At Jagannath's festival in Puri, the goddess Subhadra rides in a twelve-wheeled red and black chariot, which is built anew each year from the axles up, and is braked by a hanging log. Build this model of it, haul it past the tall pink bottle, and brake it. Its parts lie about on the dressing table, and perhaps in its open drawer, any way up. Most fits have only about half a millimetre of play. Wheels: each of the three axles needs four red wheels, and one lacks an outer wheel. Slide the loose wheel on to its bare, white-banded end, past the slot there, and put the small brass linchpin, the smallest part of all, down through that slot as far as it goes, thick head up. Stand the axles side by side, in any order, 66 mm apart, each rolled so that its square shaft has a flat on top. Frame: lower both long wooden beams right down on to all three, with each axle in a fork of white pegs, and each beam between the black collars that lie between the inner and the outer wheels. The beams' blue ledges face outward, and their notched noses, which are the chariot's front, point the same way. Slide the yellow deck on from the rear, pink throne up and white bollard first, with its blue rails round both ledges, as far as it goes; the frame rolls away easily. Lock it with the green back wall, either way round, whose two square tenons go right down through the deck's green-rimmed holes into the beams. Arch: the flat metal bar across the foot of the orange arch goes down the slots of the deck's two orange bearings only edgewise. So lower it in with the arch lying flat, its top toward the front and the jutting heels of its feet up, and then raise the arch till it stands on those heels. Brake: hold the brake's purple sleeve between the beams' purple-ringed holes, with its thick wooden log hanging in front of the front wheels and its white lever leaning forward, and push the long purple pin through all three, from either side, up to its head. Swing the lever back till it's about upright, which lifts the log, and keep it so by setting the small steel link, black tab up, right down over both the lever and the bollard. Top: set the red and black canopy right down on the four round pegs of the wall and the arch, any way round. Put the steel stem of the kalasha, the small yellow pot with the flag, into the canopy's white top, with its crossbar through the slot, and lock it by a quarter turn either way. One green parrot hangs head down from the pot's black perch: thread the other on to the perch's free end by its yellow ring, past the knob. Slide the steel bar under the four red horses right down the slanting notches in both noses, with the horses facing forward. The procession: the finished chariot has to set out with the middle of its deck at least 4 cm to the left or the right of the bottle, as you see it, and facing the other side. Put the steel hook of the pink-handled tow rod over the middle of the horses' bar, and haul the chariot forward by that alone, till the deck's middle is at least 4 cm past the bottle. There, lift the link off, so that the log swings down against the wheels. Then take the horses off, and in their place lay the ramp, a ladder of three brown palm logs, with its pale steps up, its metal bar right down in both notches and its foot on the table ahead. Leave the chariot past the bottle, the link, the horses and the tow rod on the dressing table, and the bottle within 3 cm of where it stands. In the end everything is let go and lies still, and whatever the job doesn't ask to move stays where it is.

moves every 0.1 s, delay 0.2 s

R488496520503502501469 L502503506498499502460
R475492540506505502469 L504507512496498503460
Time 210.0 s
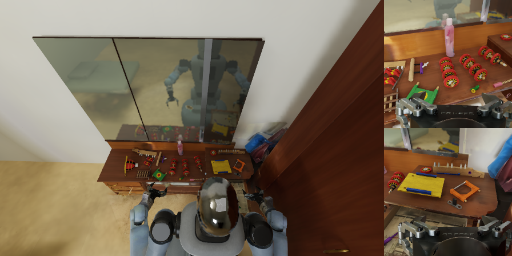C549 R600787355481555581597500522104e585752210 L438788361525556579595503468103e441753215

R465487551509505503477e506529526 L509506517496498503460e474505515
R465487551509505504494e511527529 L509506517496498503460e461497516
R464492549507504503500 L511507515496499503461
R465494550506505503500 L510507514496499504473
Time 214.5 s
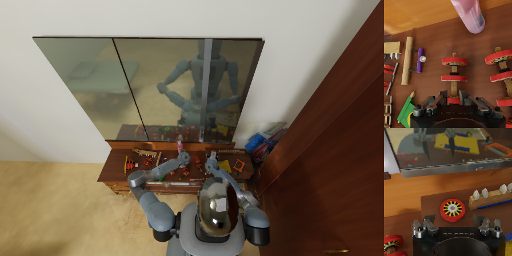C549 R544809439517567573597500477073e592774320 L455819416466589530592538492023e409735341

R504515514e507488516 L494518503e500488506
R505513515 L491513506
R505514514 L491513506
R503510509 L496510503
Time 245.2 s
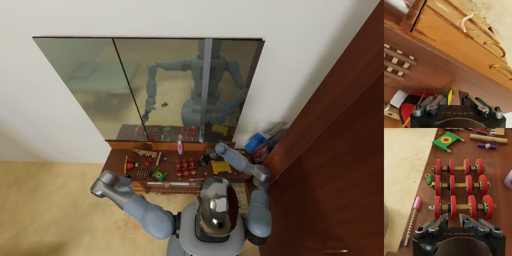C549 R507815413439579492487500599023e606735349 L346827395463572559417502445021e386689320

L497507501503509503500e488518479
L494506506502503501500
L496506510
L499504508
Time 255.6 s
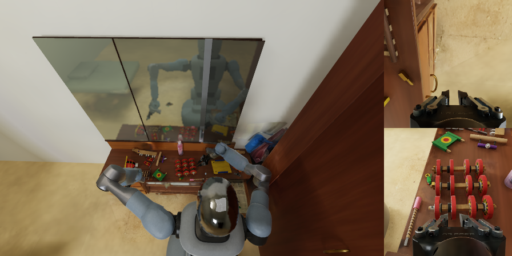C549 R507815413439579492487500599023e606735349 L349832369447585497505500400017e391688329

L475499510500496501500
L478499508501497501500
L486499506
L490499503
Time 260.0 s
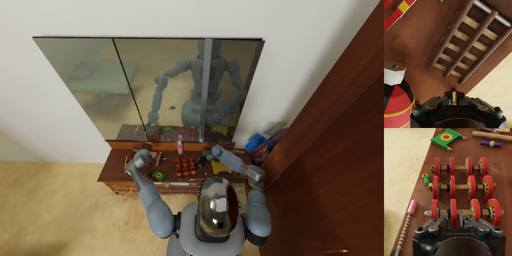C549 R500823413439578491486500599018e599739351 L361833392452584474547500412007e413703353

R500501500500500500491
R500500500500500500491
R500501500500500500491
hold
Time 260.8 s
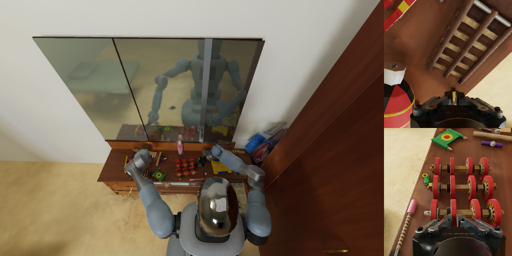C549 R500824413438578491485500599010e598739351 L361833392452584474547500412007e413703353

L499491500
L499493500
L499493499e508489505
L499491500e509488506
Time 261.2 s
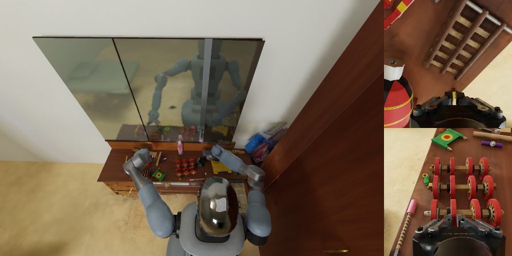C549 R500824413438578491485500599010e598739351 L362830391453584474547500412007e413699353

L498490500
L499491500
L500493499
L499495500
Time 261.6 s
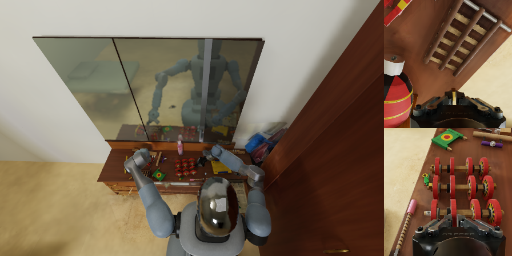C549 R500824413438578491485500599010e598739351 L362827390452584474547500412007e414696354

L498497500e506496503
L498498501e506497503
L498497501
L498498501
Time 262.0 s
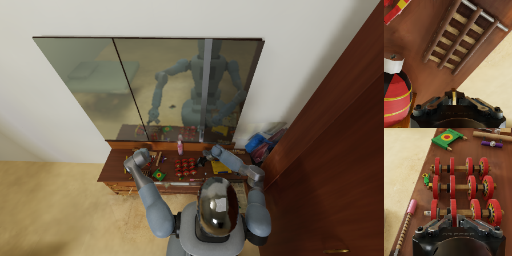C549 R500824413438578491485500599010e598739351 L363827390453584474548500412007e415694354

L498498501
L499498501
hold
hold
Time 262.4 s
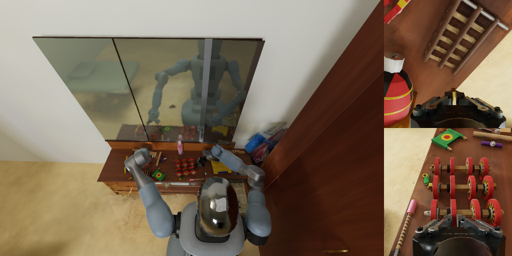C549 R500824413438578491485500599010e598739351 L362826390452584474547500412007e415694354

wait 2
L524496499502501492494
L548493498503502485494
L561490498503502482494
L563490497503502482494
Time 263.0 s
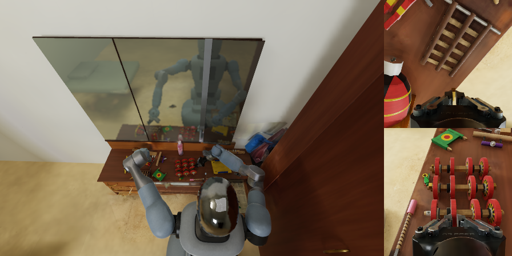C549 R500824413438578491485500599010e598739351 L368825390457587476547498412007e414690353

L562490497504502481494
L561490497504502481494
L561489497504503482494
L562489497504503482494
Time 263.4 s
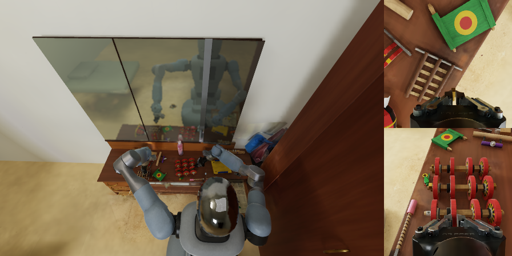C549 R500824413438578491485500599010e598739351 L392821389481596482543492410007e408680345

L562489497503503481494
L561490497503503482494
L561490498504502482494
L562490498504502481494e481510482
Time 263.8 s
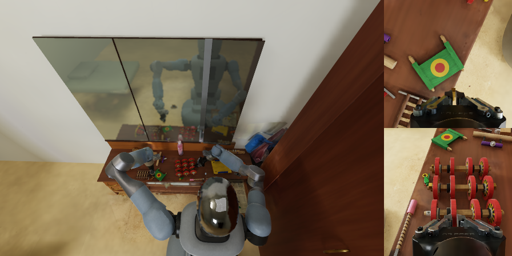C549 R500824413438578491485500599010e598739351 L416817388505599487537486408007e401677338

L560490499504503482494e481515483
L561491499505503481494
L562492500505503481494
L560493500505503481494
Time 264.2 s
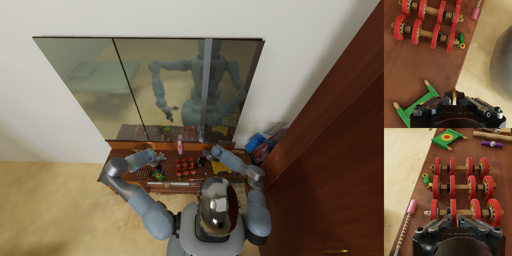C549 R500824413438578491485500599010e598739351 L440813389530595493530484406007e395680332

L560494503506503481494e492524497
L559496504507503481494e493528498
L559498508509503481494
L559499510509502481494
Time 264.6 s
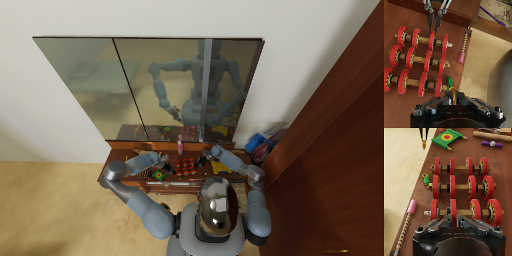C549 R500824413438578491485500599010e598739351 L465810391554584500521486403007e393687331

L547502509508502484494
L535503509506501488494e504526508
L526503510505501491494e503524505
L525502509506501491494
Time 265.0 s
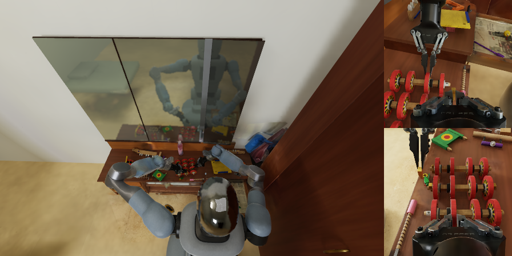C549 R500824413438578491485500599010e598739351 L486810395573568508515495401007e394696335

L520509508505500492494
L517517505503500494494
L511515504502500496494
L506510504
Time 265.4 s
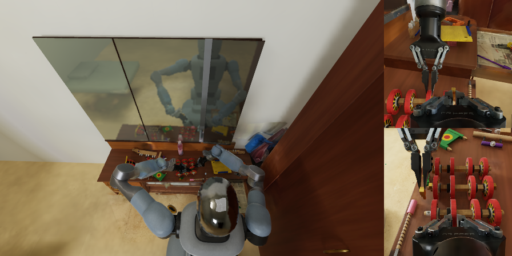C549 R500824413438578491485500599010e598739351 L496811398581557512514500401007e396704338

L501504504
L500501502
hold
hold
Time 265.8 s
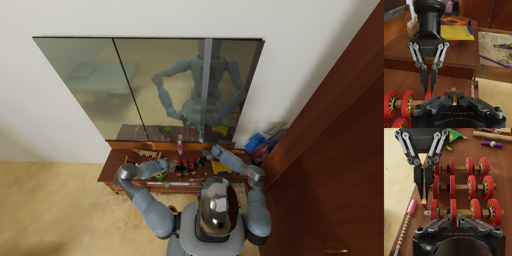C549 R500824413438578491485500599010e598739351 L499815399582555512514501401007e399708340

L500500502
L500501502502500500494
L500503502
L500506499
L500507500
L500507501
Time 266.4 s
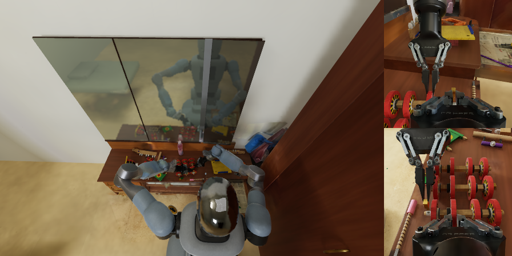C549 R500824413438578491485500599010e598739351 L499815400582555513514503401007e399708340

L500507501
L500507500
L499507500
L499507500
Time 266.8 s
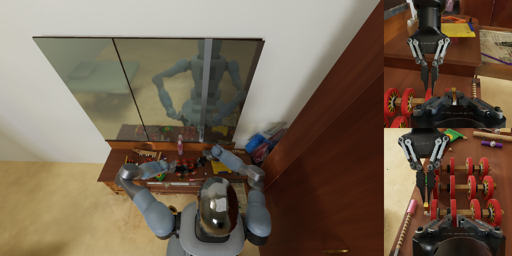C549 R500824413438578491485500599010e598739351 L499818399583555513514503401007e400710341

L499506501
L499506501
L500506501
L500500500
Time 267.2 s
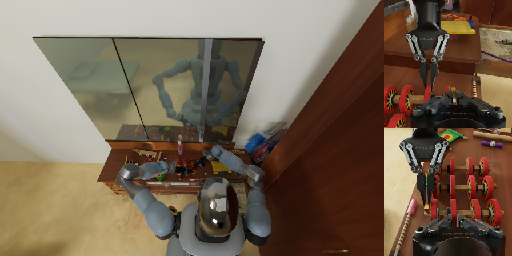C549 R500824413438578491485500599010e598739351 L499820399583555513514503401007e400711342

hold
hold
hold
hold
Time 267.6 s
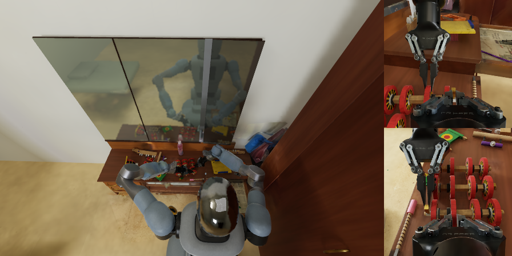C549 R500824413438578491485500599010e598739351 L499820399583555513514503401007e401711342

L500503500
L500506500
L500506500
L500506500
L499506500
L499506500
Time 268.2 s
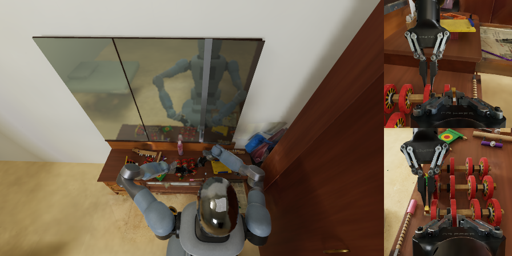C549 R500824413438578491485500599010e598739351 L499821399582555513514503401007e401712342

L499504500
hold
hold
hold
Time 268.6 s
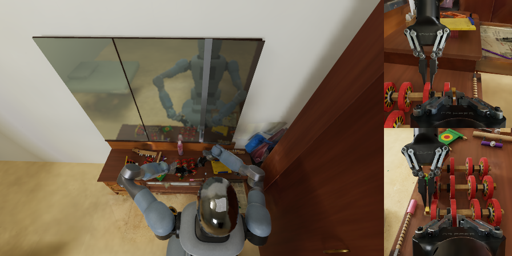C549 R500824413438578491485500599010e598739351 L499822399583555513514503401007e401713342

L500501500
hold
L500500500499500500514
L500500500499500500510
L500500500500500500507
L499500502
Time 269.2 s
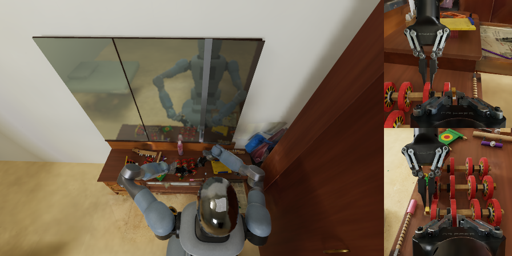C549 R500824413438578491485500599010e598739351 L499823399583555513513502401011e401713342

L500499503
L500499502
L487490502500500501500
L474482502500500502500
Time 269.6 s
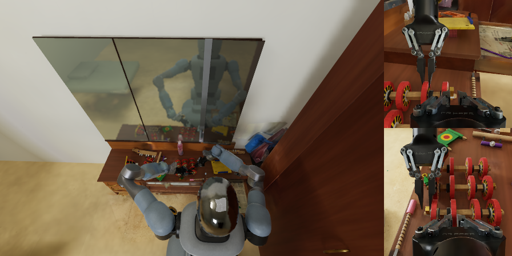C549 R500824413438578491485500599010e598739351 L499823399583555512513502401015e401712342

R500500499500500500514 L461476512501500509539
R500500499500500500513 L458475518501500515539
R500500499500500500511 L459469525503500517528e486473484
R500497502 L459471525502501518509e489478486
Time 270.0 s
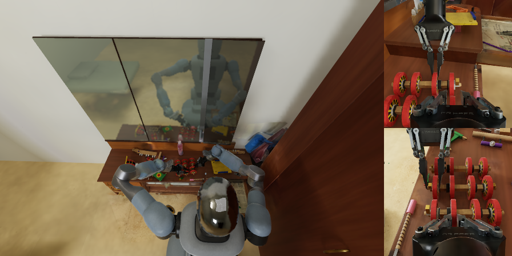C549 R500824413438578491485500599015e598739351 L486817402577563513514504401035e397706338

R500497502 L460472526502501518500
R501498502 L459472529503501518500
R507491502 L454478529503500518500
R513484503 L452485528503500518500
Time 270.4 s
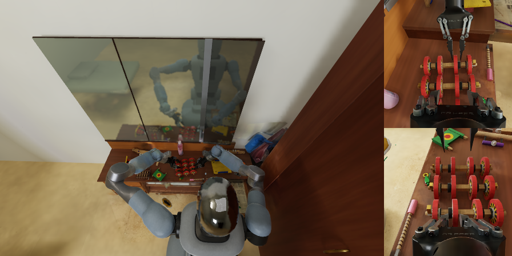C549 R500824412439578490485501599021e599739351 L468807412557581514512509401053e394696334

R513475502498503502500 L450492527503501519500e505493505
R509470499495505504500 L449496527503501519500e505498506
R493477494490510508508 L452501526503500517500
R479485492486515511508 L451506525502500517500
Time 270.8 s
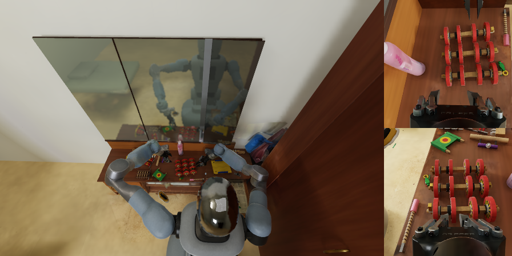C549 R504817413437577491489503599021e603737350 L447803423533593518507516402053e396690336

R473494487484516512506 L449511523502501517500
R474494488485516512500 L448513523503501516500e509508511
R474492490485516512500 L448518521503501515500e507513510
R473492489485516512500 L450521520503500515500
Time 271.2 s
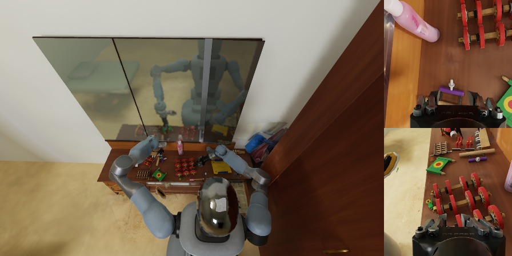C549 R497811410425565492508522597029e605743345 L427805434510597522501522402053e400690341

R472493488485516512500 L452521521503501515500
R472492487484516512500 L450522519503501515500
R472492487484516512500 L448523519503501515500
R471491488485516512500 L449523518502501516500e514528513
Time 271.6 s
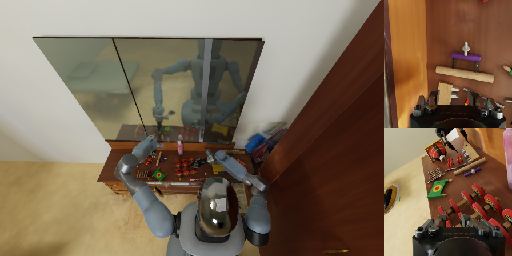C549 R486808407414551499525545586029e605753337 L407812443489595528495527404053e404695346

R471491487485516513500e496523476 L458519515502501513500e512527510
R471490487485516513500e497520477 L469516511501500508500
R478494488488512509500 L476511508501500507500
R482494490491509508500 L480509506501500506500
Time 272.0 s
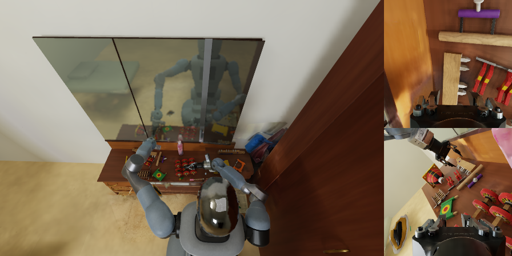C549 R475804403408536511535568565029e603764327 L389820451472590532487529405053e409703350

R486494495493508507500 L486507502500500504500
R489496495494506505500e503500498 L490505501
R492497496496504503500e508492506 L496503500
R496498498499502501500 L499502499
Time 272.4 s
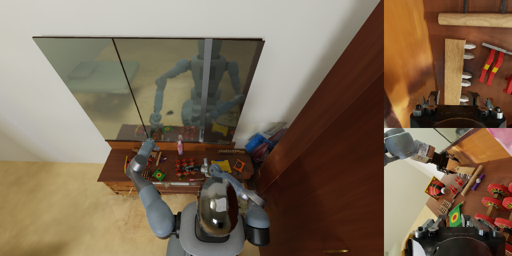C549 R469803400406529520535579550029e601770320 L382822453466588533485530406053e413708352

R498499499 L501501498
L501501498
L500501498
L500502498
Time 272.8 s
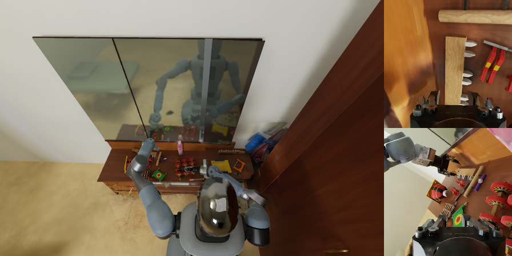C549 R467802400406528522535581548029e603769321 L381822454465588533485530406053e413708353

L501501498
L500501498
hold
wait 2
L497509503500500502500
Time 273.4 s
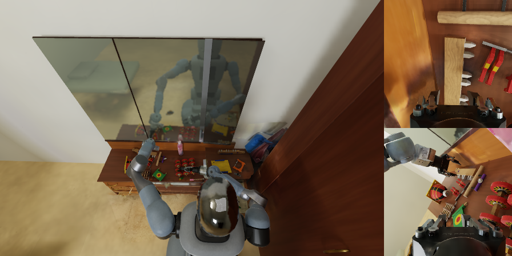C549 R467802399406528522535581547029e603769321 L382823453465588533485529406053e414709353

L494518507
L494522508
L490519507
L492511505
L496506503
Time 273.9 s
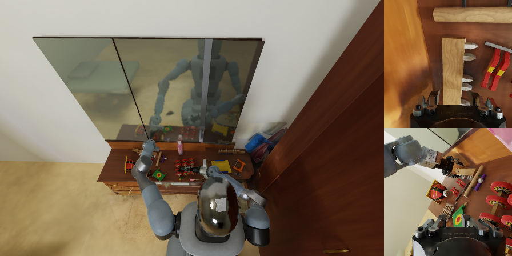C549 R467802399406527522535581547029e603769321 L380829455464587532484528405053e418715355

L499501503500500500460
L500500502500500500460
L501501501500500500460
L501501500500500500462
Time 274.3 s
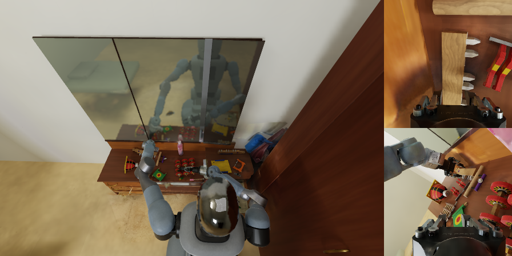C549 R467802399406527522535581547029e603769321 L378831457463587532484528405041e421720356

L502501500500500500462
L502501500500500499462
L501490497
L501478495
L500469495
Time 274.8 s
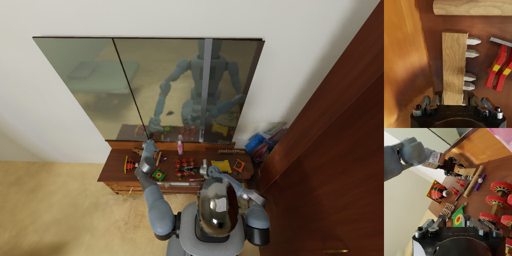C549 R467802399406527522535581547029e603769321 L378831456464587532484528405039e421719356

L501468497
L502481498
L501492501
L500498501
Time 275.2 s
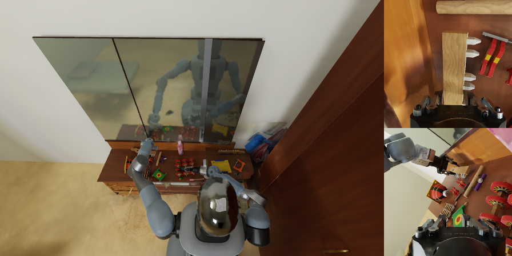C549 R467802399406527522535581547029e603769321 L378822454464588532485528405039e414709353

L499498501
L499498501
L499498501
L499498501
L500498501
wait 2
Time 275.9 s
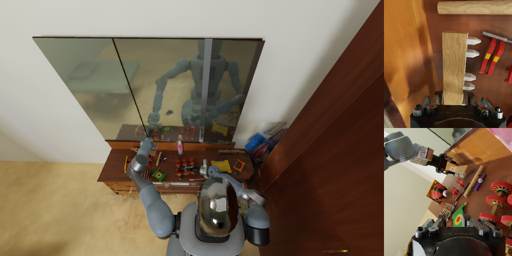C549 R467802399406527522535581547029e603769321 L378821454464588532484528405039e413708353

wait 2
L509495494501503499490
L517490488503505497490
L523488485504507495490
L526489485504507495490
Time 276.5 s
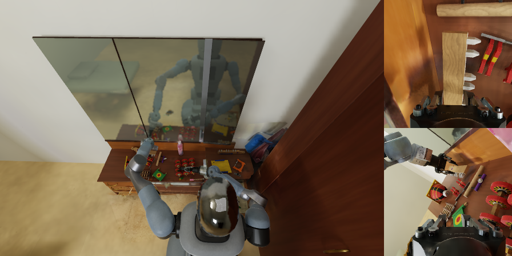C549 R467802399406527522535581547029e603769321 L380819453465587534482530406039e410705351

L527489485504507495490
L526488485503507495490
L524488485503507495490
L525487486504507495490e478494474
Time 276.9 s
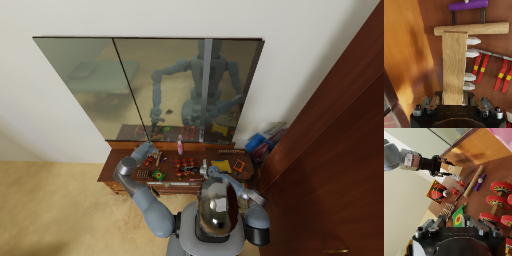C549 R467802399406527522535581547029e603769321 L388814447474587542476536410039e400697341

L534483479506510493490e472496463
L545479474508513491490
L552478472510516492490
L555480472511517494490
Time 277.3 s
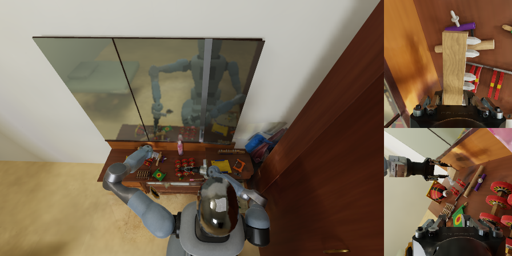C549 R467802399406527522535581547029e603769321 L398808440485585551468545416039e391694329

L555486472513518496490
L556488475515519498490e485513466
L553495476515518500490e490515476
L551498479516517501490
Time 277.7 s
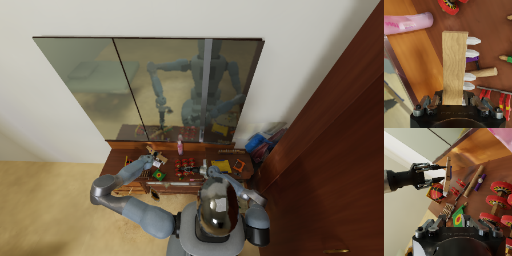C549 R467802399406527522535581547029e603769321 L418800431504574567452561437039e382695314

L541502483512514502490
L531504485509511502490
L522502491507508502490
L518503491505507501490
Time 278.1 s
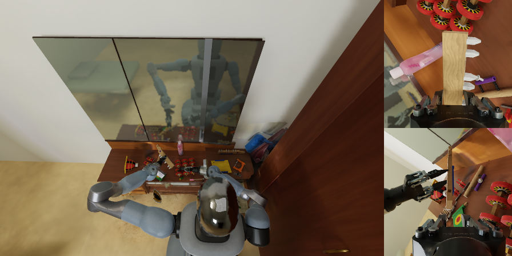C549 R467802399406527522535581547029e603769321 L436798425519559579438569463039e380699308

L512502495504504500490
L507502496502502500490
L505501497e499505498
L503500499e499504497
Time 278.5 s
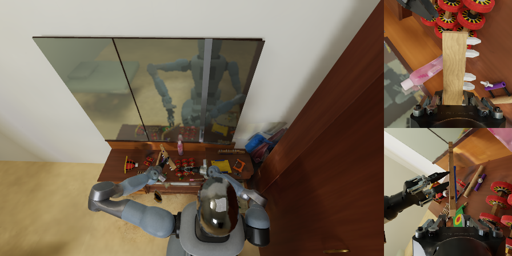C549 R467802399406527522535581547029e603769321 L442799423524553581434571473039e380700309

hold
hold
hold
R493502503
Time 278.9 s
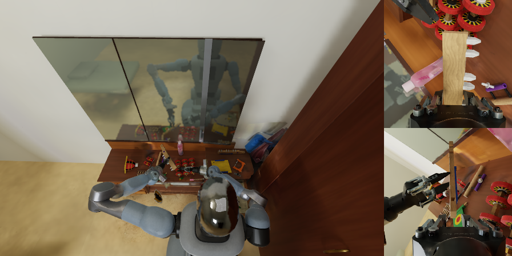C549 R467802399406527522535581547029e602769321 L443799422524553581434571474039e380701308

R485504505500499501500
R482504505
R485505506e491493516
R485505506e493492517
R485505505
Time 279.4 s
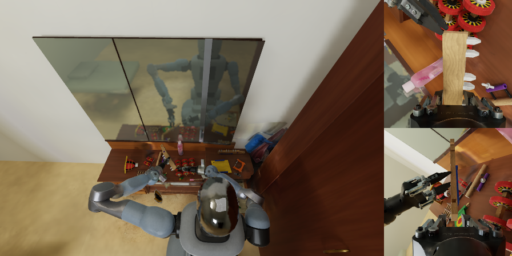C549 R462803401406526521533582547029e598769324 L443799422524553581434571474039e380701308

R489503503
R495502502
R499501502501500499471e501494507
R499500501501500500471e502494506
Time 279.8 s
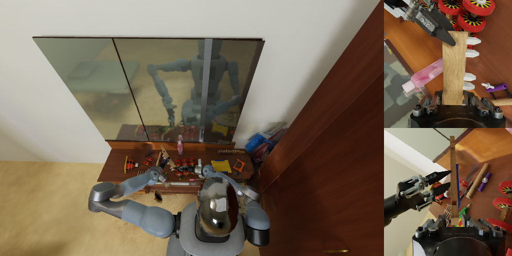C549 R457805402406526521533582547029e595768328 L443799422524553581434571474039e380701308

R501500501500500500481
R500498500500500500487
R500498500500500500487
R500499500500500500487
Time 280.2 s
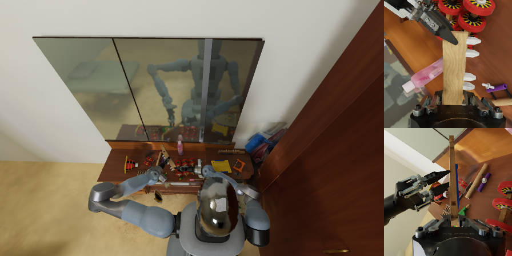C549 R456805402406527521534581548014e595767329 L443799422525553581434571474039e380701308

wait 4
L500501500500500500516
L500500500500500500516
L500500500500500500514
L500500500500500500505
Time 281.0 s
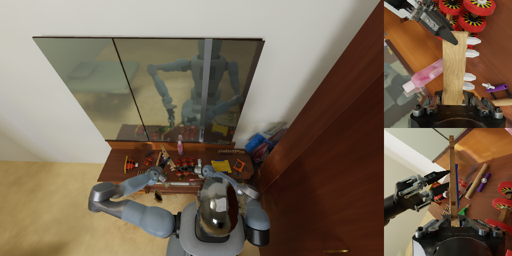C549 R457805402406527521534581547014e595766329 L443799422525553581434571474044e380701308

hold
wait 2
L497494491
L494488481
L495487479
